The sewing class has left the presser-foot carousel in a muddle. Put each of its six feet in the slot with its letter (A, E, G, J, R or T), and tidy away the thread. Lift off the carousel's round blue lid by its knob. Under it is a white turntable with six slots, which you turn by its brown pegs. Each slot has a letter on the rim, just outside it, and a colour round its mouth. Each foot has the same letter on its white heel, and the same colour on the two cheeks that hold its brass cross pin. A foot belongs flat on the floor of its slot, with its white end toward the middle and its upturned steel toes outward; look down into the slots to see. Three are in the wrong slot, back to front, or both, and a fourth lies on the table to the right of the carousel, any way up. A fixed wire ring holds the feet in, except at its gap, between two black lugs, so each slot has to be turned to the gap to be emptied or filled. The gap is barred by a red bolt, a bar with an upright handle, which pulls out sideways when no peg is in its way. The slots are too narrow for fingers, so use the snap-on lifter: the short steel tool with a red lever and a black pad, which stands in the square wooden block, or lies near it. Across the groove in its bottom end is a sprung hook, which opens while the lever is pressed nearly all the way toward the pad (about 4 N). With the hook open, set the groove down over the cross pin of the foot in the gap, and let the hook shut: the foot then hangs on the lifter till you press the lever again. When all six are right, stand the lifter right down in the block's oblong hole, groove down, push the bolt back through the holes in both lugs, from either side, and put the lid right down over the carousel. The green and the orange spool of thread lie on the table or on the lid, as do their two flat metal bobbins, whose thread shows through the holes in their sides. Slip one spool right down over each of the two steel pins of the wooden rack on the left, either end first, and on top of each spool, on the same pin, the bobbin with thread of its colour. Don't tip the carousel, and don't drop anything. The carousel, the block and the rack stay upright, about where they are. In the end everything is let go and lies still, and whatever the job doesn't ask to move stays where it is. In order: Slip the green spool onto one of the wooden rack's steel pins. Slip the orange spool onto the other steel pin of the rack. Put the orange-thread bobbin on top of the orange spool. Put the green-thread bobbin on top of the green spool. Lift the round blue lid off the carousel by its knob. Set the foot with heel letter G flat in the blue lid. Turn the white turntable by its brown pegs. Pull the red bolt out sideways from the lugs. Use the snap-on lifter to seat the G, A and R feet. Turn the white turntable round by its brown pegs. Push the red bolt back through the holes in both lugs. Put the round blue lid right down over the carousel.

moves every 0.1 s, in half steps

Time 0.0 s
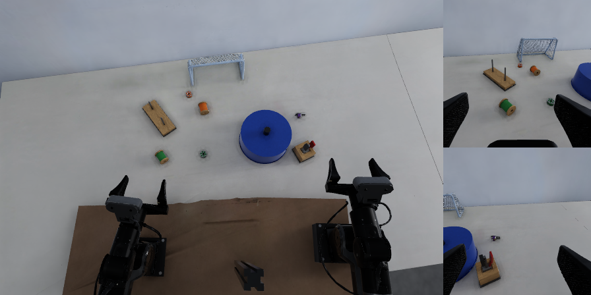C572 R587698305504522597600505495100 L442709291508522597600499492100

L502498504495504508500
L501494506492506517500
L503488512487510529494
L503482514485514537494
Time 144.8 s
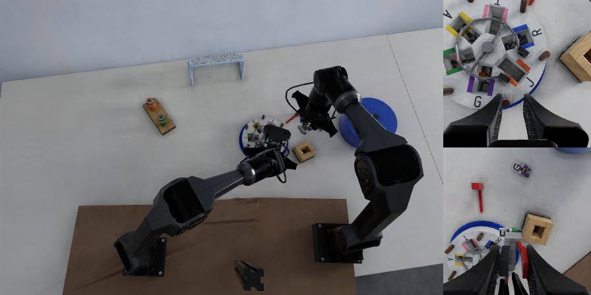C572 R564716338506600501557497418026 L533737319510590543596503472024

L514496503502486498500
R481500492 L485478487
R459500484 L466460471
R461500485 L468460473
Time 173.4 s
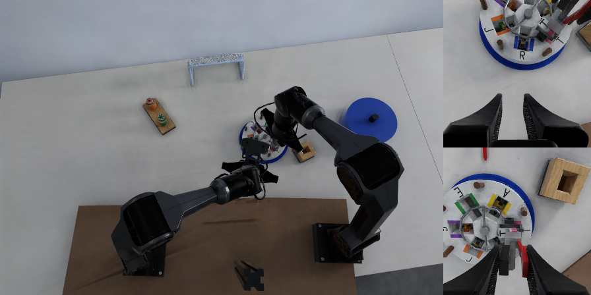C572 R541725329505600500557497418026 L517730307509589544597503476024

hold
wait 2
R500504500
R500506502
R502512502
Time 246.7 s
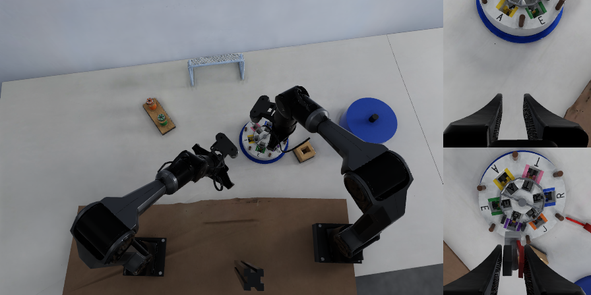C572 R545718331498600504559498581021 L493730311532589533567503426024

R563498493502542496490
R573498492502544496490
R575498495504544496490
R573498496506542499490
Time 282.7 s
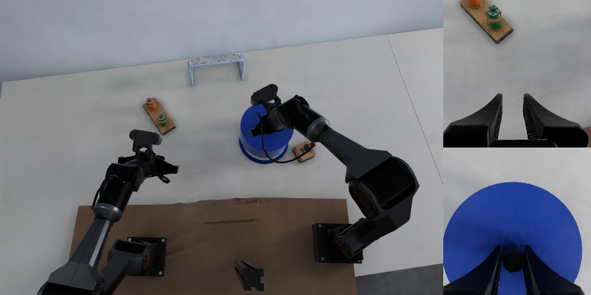C572 R535718341485593533589499546021 L446715308505587550599503486024

R505518490
R505516492
R503510494
R502504498
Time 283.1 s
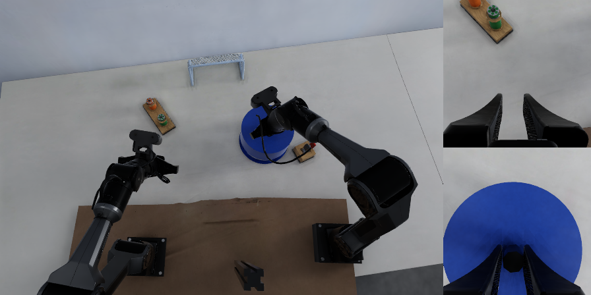C572 R536720339486594531589499546021 L446715308505587550599503486024

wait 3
R500504500
R500508500
R500514500
R500516500
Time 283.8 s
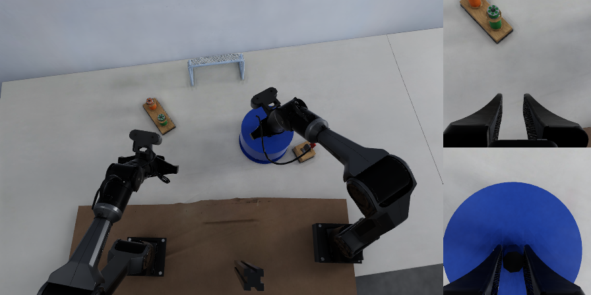C572 R536721339486594531589499546021 L446715308505587550599503486024

R500512500
R500512500
R500514500
R500512500
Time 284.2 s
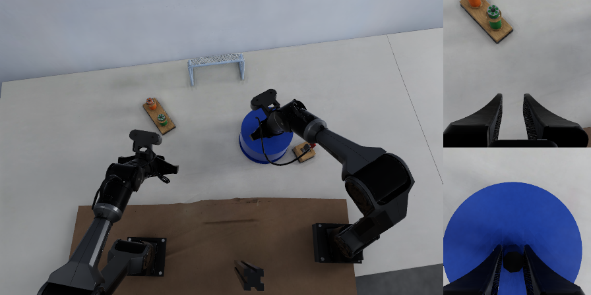C572 R536723339486594531589499546021 L446715308505587550599503486024

R500514500
R500516500
R500512500
R500512500
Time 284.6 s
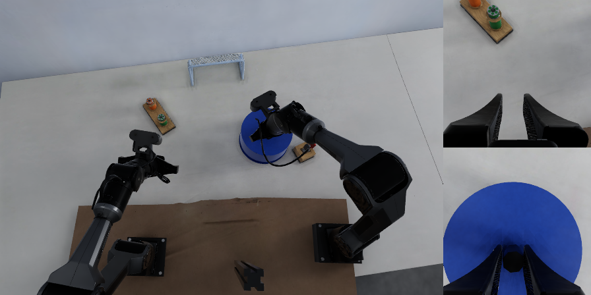C572 R536725339486594531589499546021 L446715308505587550599503486024

R500514500
R500512500
R500514500
R500516500
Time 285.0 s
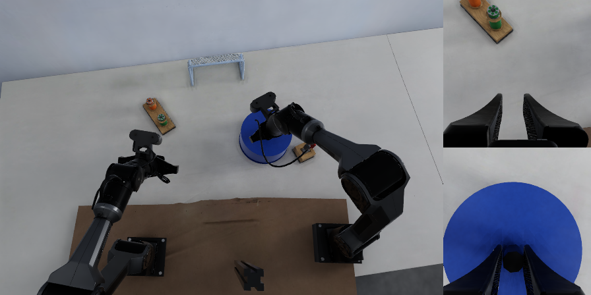C572 R536727340486594531589499546021 L446715308505587550599503486024

R500512500
R500508500
hold
hold
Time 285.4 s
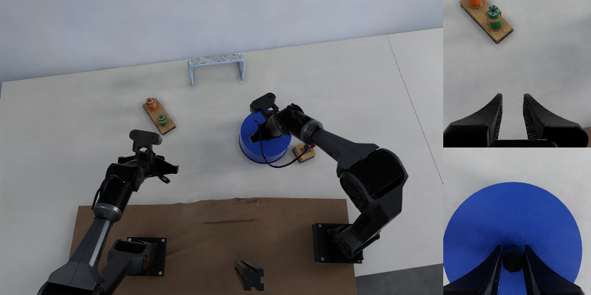C572 R536729340486594531589499546021 L446715308505587550599503486024

hold
hold
R500500498500502500526
R500500498500502500526
R500502498500502500518
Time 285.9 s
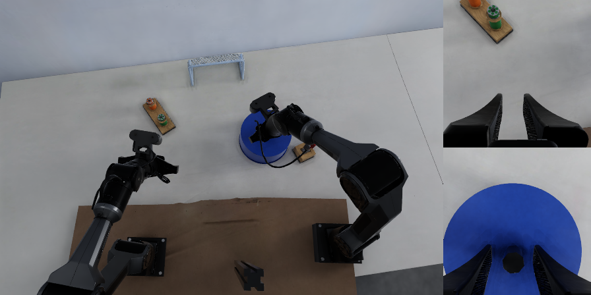C572 R536728340486594532589498546044 L446715308505587550599503486024

hold
R500502496
R500502496
hold
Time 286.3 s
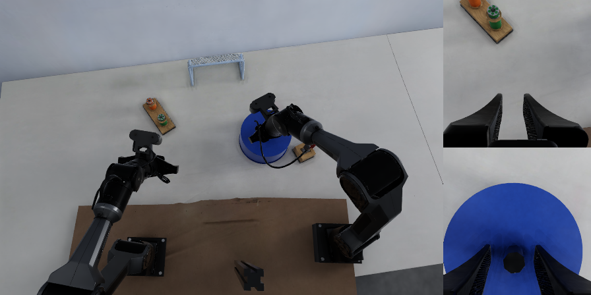C572 R536729340486594532589499545046 L446715308505587550599503486024

R502482496
R502466496
R505452494
R502442496
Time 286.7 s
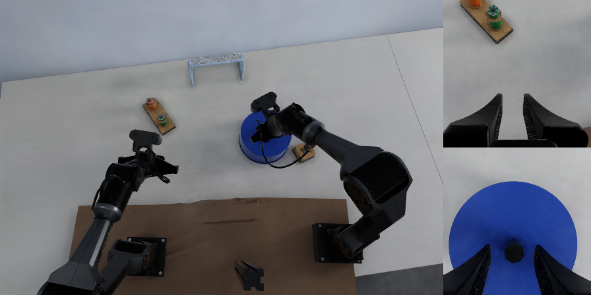C572 R536725339486594531589498545046 L446715308505587550599503486024

R529454489502508500500
R554470479504518500500
R573484470504524500500
R583494469504528500500
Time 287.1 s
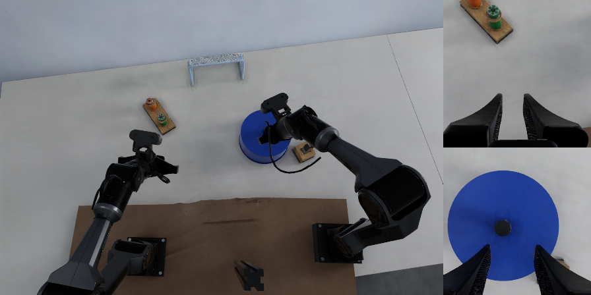C572 R544720334489594533593498538046 L446715308505587550599503486024

R585492471508528503500
R581492473508528503500
R581490475508528503500
R581490473508528503500
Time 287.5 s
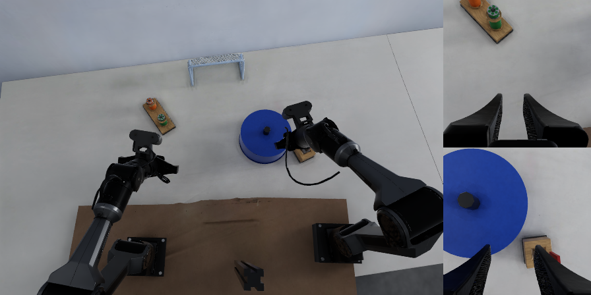C572 R557719328494592538597497523046 L446715308505587550599503486024

R581492473508526503500
R581492471508528503500
R583492471508528501500
R581492471508528501500
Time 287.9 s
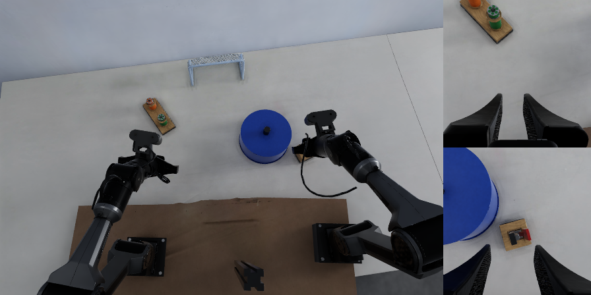C572 R570718322499591542600498507046 L446715308505587550599503486024

R581494471508526501500
R575494472508524503500
R564494478506522503500
R552494480504518502500
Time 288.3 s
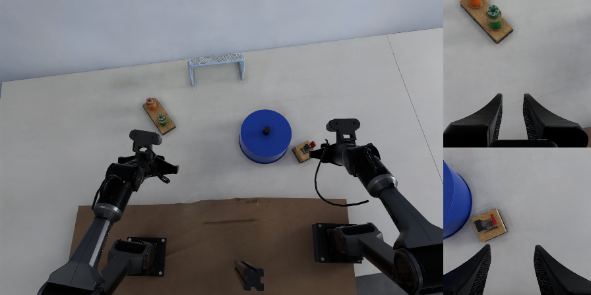C572 R582717317505589545600498493046 L446715308505587550599503486024

R541494486504514502500
R533496487504510502500
R527498488502508502500
R521498492502508500500
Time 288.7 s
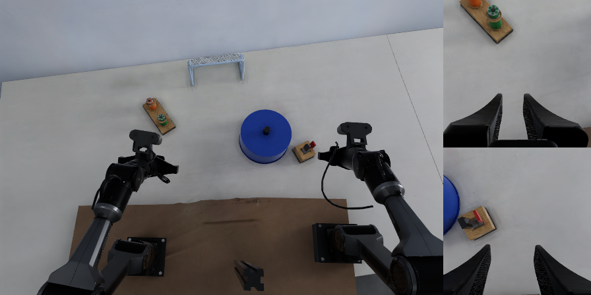C572 R587717315507589546599499487046 L446715308505587550599503486024

R519496494502506500500
R514498495502506502500
R514498495
R514498495502506502500
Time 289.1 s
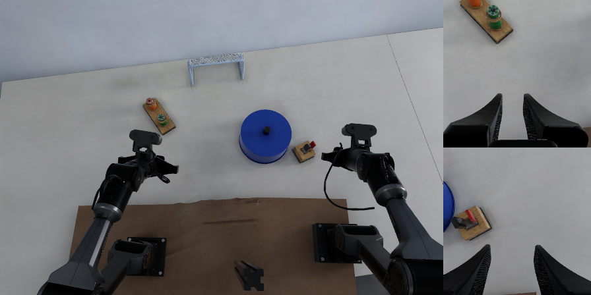C572 R590717314508588546599499484046 L446715308505587550599503486024

R515498493502506500500
R510498497
R506498499
R504498500
